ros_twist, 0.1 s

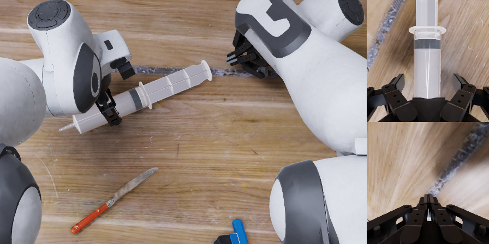R 771 -109 62, 24 52 -82, -78 -40 -48, 1. L 654 151 49, 8 -16 -98, -88 -47 1, 78. Camera 83 -23 1047, 47 2 -88, 3 -100 0

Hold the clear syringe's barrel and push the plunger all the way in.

right_twist: {linear: {x: 0.009, y: 0.010, z: -0.027}, angular: {x: 0.00, y: 0.00, z: 0.00}}
right_gripper: {position: 0.000}
left_twist: {linear: {x: 0.006, y: -0.002, z: -0.009}, angular: {x: 0.00, y: 0.00, z: 0.00}}
left_gripper: {position: 0.078}
